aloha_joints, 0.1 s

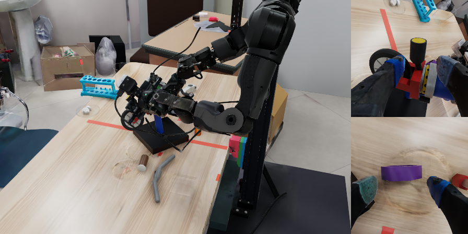R joints 35 18 -54 46 44 -6 -33, 385 -106 29, 47 15 -87, 31 -95 0, 58. L joints -14 -32 21 85 -69 -10 32, 382 102 189, 69 -60 -41, -32 -76 56, 37. Camera -55 1004 776, 27 -79 -55, -95 -32 0
[-0.239, -0.564, 0.364, 1.476, -1.201, -0.167, 0.553, 0.40, 0.613, 0.320, -0.936, 0.806, 0.773, -0.100, -0.572, 0.63]

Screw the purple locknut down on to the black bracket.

[-0.239, -0.564, 0.364, 1.476, -1.201, -0.167, 0.553, 0.41, 0.623, 0.299, -0.938, 0.743, 0.770, -0.067, -0.528, 0.64]
